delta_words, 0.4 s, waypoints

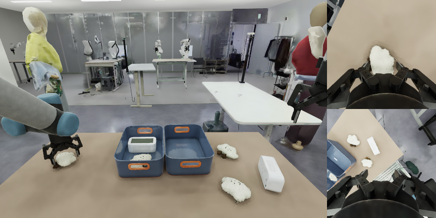R 383 195 352, 0 100 2, 73 2 -68, 85. L -444 486 587, 0 100 0, 79 0 62, 85. Camera 505, 0 38 92, 100 1 0

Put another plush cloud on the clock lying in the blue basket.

L left 1 down 2 near 2 tipaway 0 close 51
